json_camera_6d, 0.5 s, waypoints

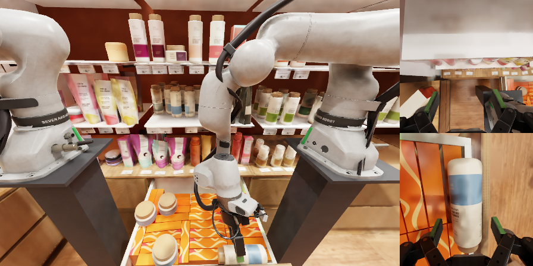R 132 417 505, 15 99 7, 2 7 -100, 86. L -699 -354 432, -1 55 84, 100 -2 3, 91. Camera 851, 1 -89 -46
{"right": {"position": [0.132, 0.417, 0.505], "rotation": [0.989, -0.151, 0.012, 0.023, 0.071, -0.997], "gripper": 0.086}, "left": {"position": [-0.699, -0.354, 0.432], "rotation": [-0.037, -0.835, 0.548, 0.999, -0.025, 0.030], "gripper": 0.091}}

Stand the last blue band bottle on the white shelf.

{"right": {"position": [0.133, 0.439, 0.507], "rotation": [0.987, -0.160, 0.014, 0.024, 0.063, -0.998], "gripper": 0.085}, "left": {"position": [-0.699, -0.354, 0.432], "rotation": [-0.037, -0.835, 0.548, 0.999, -0.025, 0.030], "gripper": 0.091}}
